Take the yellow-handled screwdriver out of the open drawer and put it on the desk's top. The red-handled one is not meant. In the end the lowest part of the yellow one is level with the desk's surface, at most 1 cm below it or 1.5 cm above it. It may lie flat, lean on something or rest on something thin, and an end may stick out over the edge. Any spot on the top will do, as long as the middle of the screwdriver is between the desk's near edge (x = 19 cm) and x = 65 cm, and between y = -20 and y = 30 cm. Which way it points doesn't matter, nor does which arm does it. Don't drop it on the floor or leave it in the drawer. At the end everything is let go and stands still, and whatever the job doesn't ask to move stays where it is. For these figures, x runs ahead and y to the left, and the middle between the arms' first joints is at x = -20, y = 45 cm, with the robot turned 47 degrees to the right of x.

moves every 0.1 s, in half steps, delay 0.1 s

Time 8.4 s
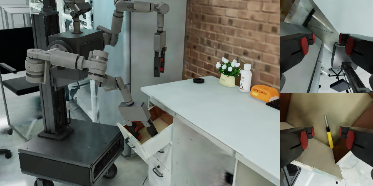C520 R512735687535592520583479449106e448606608 L535654782500600497466497406106e470536766

R502508495495494498474
R507516489490490497474
R510516486489490498482
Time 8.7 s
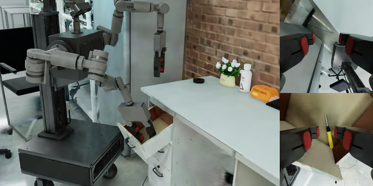C520 R512736687535592518584477451077e448606609 L535654782500600497466497406106e470536766

R507516485491490499478
R504514488491490499481e504488518
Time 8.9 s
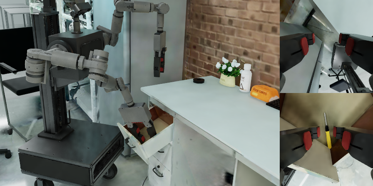C520 R513738686536592517586475456059e449606611 L535654782500600497466497406106e470536766

R505514490491492499490e504484522
R504512494496494499515
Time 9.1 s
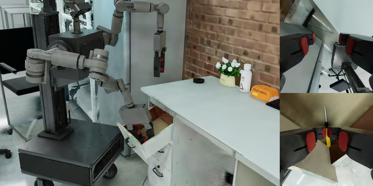C520 R513740683535593514587473459030e449605613 L535654782500600497466497406106e470536766

R505510496500496500486
R504508499500500500494
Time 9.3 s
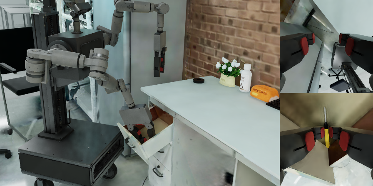C520 R514741683535593514588472463022e449605614 L535654782500600497466497406106e470536766

R503508501e502496512
R506506504500500500510e503494514
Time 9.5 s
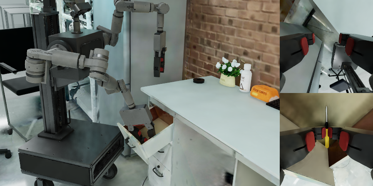C520 R514742683535593514588472462017e449605614 L535654782500600497466497406106e470536766

R501510504
R501506504500500500496
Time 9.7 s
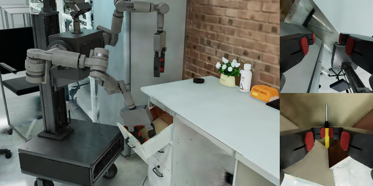C520 R515743683535593514588472462014e449605615 L535654782500600497466497406106e470536766

R501506504500500500490
R501504504
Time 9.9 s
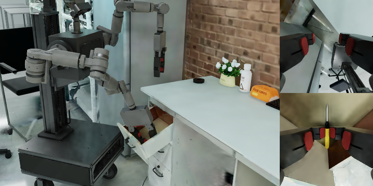C520 R515743683535593513588472462004e449605616 L535654782500600497466497406106e470536766

hold
hold
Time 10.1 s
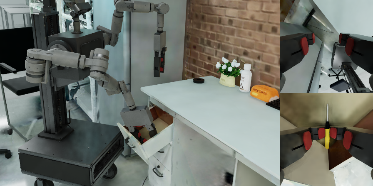C520 R515744683535593513588472461003e449606616 L535654782500600497466497406106e470536766

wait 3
R499492503502502499498
R497484503504502501498
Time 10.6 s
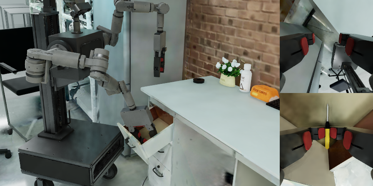C520 R515744683535593514588472461003e449606616 L535654782500600497466497406106e470536766

R493468509511508500498
R490454512515516501498
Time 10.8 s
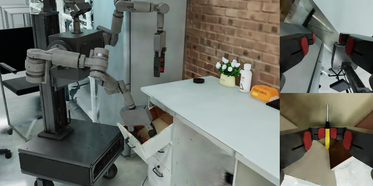C520 R514742684535592515588473460003e449604615 L535654782500600497466497406106e470536766

R490448514520522501498
R489448517522526501498
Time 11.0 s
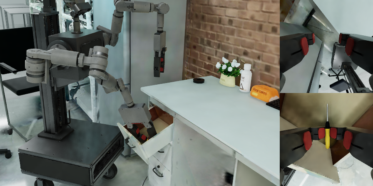C520 R512737686535592519585477452003e449601611 L535654782500600497466497406106e470536766

R493464511515520499498
R498478505508510499498
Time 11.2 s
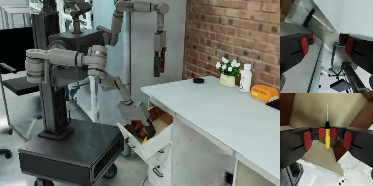C520 R511732688537590522580481443003e448600607 L535654782500600497466497406106e470536766

R501490502
hold
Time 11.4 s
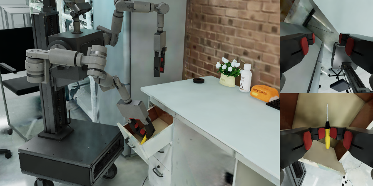C520 R511730689538590524579482441003e448599605 L535654782500600497466497406106e470536766

hold
hold
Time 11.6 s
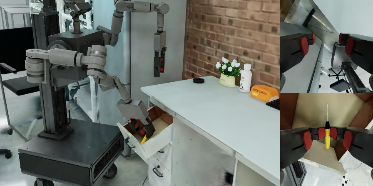C520 R511730689538589524578483440003e448599605 L535654782500600497466497406106e470536766

R497490499503502501498
R495480498503504503498
R489458493508508505498
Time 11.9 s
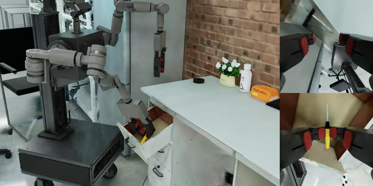C520 R511728689538589524578483440003e448598604 L535654782500600497466497406106e470536766

R484438491514512510498e488468455
R477414485516516513498
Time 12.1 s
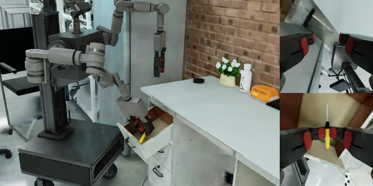C520 R509723688536589527576488436003e447595601 L535654782500600497466497406106e470536766

R473394480516520513498
R472384470510524509498
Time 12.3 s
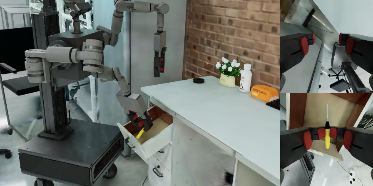C520 R507713687533589530572496431003e445589595 L535654782500600497466497406106e470536766

R475380460503526503498
R483376459498524501498
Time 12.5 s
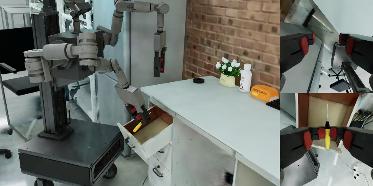C520 R504700683534590529566500424003e441580591 L535654782500600497466497406106e470536766

R487374464499522503498
R497372475499518503498
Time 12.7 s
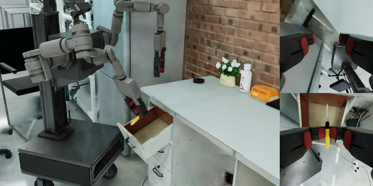C520 R502691680535590526560500420003e439573589 L535654782500600497466497406106e470536766

R510370481497516503498e463414520
R513374484497514503498e466422529
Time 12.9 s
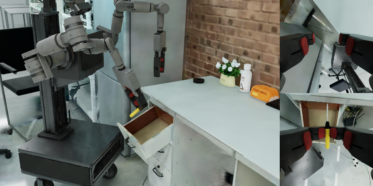C520 R502673676536591523552500415003e434562590 L535654782500600497466497406106e470536766

R520372486499514503498
R560416508502514499498
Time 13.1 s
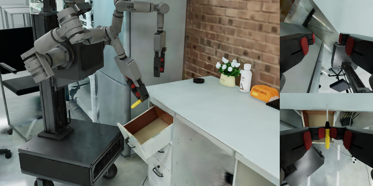C520 R505659675537591520548500412003e431555593 L535654782500600497466497406106e470536766

R600460523502512493498
R620482531503510490498
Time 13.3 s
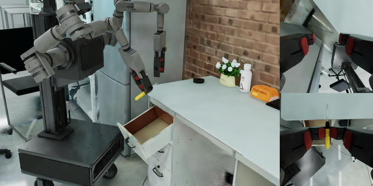C520 R513650677539590520543501410003e432553598 L535654782500600497466497406106e470536766

R624492531505510490498
R612502533504506492498
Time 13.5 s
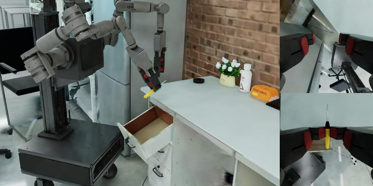C520 R526649680543588519540500408003e436556605 L535654782500600497466497406106e470536766

R603506532504504494498
R583518534
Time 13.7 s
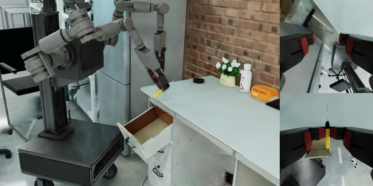C520 R538649682546587518537500407003e440560613 L535654782500600497466497406106e470536766

R573526531501502497498
R548532521
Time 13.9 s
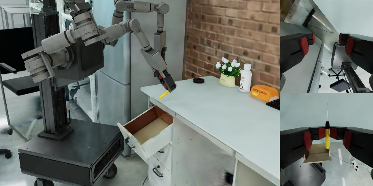C520 R547651685547586519537500407003e443564621 L535654782500600497466497406106e470536766

R527540516
R514534510
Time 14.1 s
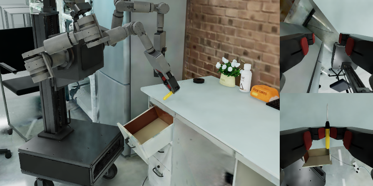C520 R551654687548586519537500407003e444568626 L535654782500600497466497406106e470536766

R504526505e508522493
R503520501e508520486
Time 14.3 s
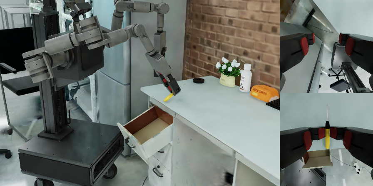C520 R553658689548586519537500407003e445571628 L535654782500600497466497406106e470536766

R502522499
R500520500
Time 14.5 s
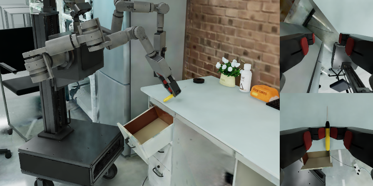C520 R553660690548586519538500407003e445573628 L535654782500600497466497406106e470536766

R500518500
R500510500
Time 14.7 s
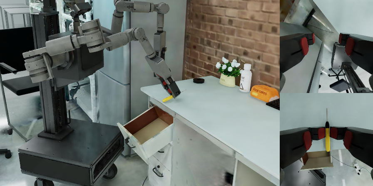C520 R553662690547586519538500407003e446574627 L535654782500600497466497406106e470536766

hold
hold
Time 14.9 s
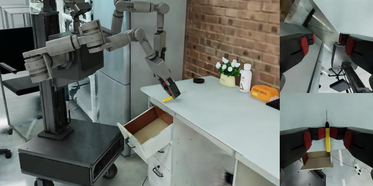C520 R553663690547586519538500407003e446574627 L535654782500600497466497406106e470536766

hold
R500500500499500498519
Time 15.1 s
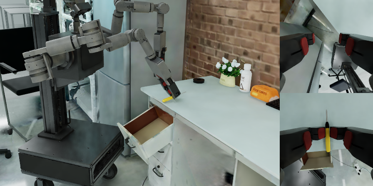C520 R553663690547586519538500407003e446574627 L535654782500600497466497406106e470536766

R503498501501498497519
R502496499502498499539
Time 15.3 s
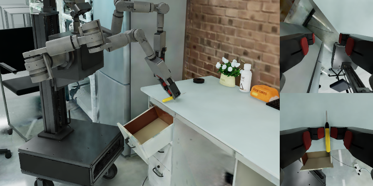C520 R553663690548586520538500407011e446574626 L535654782500600497466497406106e470536766

R500496500500500500528
R497488499500500500525e501502502
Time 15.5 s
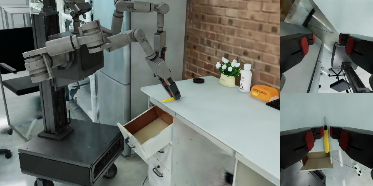C520 R554663689548585520538501407039e446574625 L535654782500600497466497406106e470536766

R495482498500500500530
R490466495500500500525
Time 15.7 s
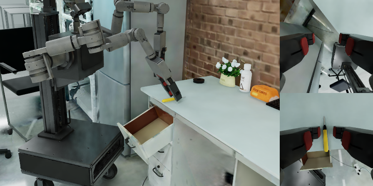C520 R553662689548586520537500407061e446574625 L535654782500600497466497406106e470536766

R488450496500500500530
R485434493499500498525
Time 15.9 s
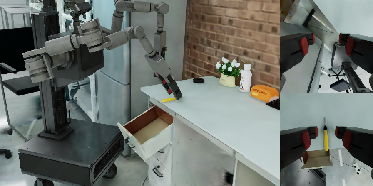C520 R552658689548586519538500407085e445572625 L535654782500600497466497406106e470536766

R481424494499500498527
R482430492500500500506
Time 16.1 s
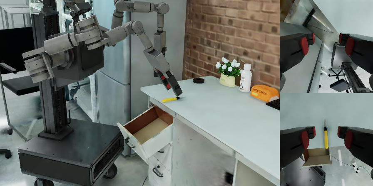C520 R550651688548586519538500407104e444568625 L535654782500600497466497406106e470536766

R485438493
R489456493
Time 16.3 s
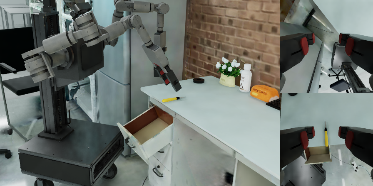C520 R548643687548586519537500407106e443565625 L535654782500600497466497406106e470536766

R494474496
R497488499
